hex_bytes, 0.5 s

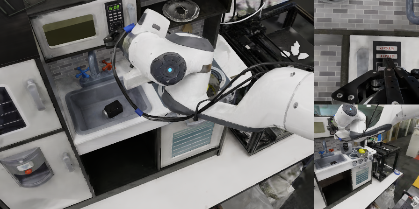R -108 618 726, -39 41 82, -90 1 -44, 0. Camera 1399, 0 80 60, 100 0 0

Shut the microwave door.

7DF7F58447F88007F5FFF
